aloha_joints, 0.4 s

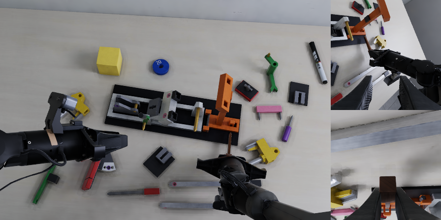R joints 47 96 -34 -70 26 -67, 275 -150 44, 56 -3 -83, 7 100 0, 16. L joints -7 61 -48 -61 60 26, 218 104 296, 34 -80 -49, -37 -59 72, 31. Camera -1 -14 951, 40 4 -91, 10 -99 0
[-0.131, 1.059, -0.833, -1.070, 1.050, 0.462, 0.31, 0.815, 1.671, -0.587, -1.221, 0.452, -1.176, 0.16]

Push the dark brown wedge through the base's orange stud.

[-0.131, 1.059, -0.833, -1.070, 1.050, 0.462, 0.32, 0.783, 1.698, -0.610, -1.259, 0.436, -1.158, 0.00]
